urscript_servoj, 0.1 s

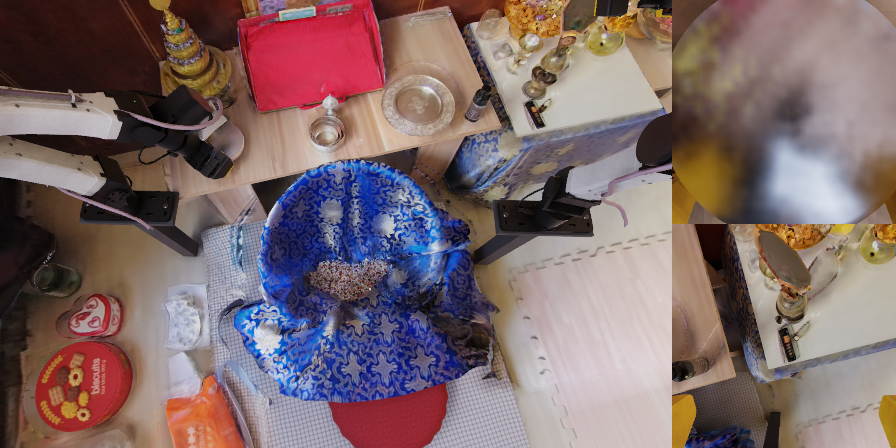R joints -12 77 97 -83 -5 -10, 278 -510 305, 46 0 -89, 0 -100 0, 94. L joints -56 67 24 -28 -5 -15, 135 295 17, 26 -21 -94, -64 -77 0, 94. Camera -298 -14 816, 32 1 -95, 3 -100 0
servoj([-0.2071, 1.3484, 1.6960, -1.4517, -0.0819, -0.1782]) # right
rq_move(0) # right
servoj([-0.9764, 1.1768, 0.4275, -0.4934, -0.0906, -0.2613]) # left
rq_move(1) # left

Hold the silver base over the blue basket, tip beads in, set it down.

servoj([-1.0123, 1.0274, 0.4430, -0.6562, -0.0988, -0.2952]) # left
rq_move(0) # left
